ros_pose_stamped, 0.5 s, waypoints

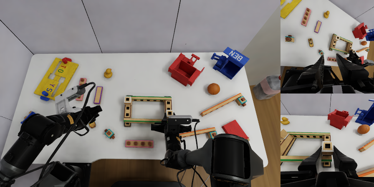R 240 -94 77, 86 -3 -50, -4 -100 0, 31. L 194 208 242, 40 -23 -89, 32 -87 37, 38. Camera 12 8 854, 40 3 -92, 0 -100 -4
right_pose: {position: {x: 0.2400, y: -0.0939, z: 0.0768}, orientation: {x: 0.866, y: -0.019, z: 0.499, w: 0.009}}
right_gripper: {position: 0.0308}
left_pose: {position: {x: 0.1937, y: 0.2084, z: 0.2417}, orientation: {x: 0.951, y: 0.199, z: 0.178, w: 0.157}}
left_gripper: {position: 0.0381}

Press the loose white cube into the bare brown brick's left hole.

right_pose: {position: {x: 0.2385, y: -0.0938, z: 0.0714}, orientation: {x: 0.869, y: -0.017, z: 0.494, w: 0.008}}
right_gripper: {position: 0.0000}
left_pose: {position: {x: 0.1938, y: 0.2082, z: 0.2418}, orientation: {x: 0.951, y: 0.200, z: 0.178, w: 0.158}}
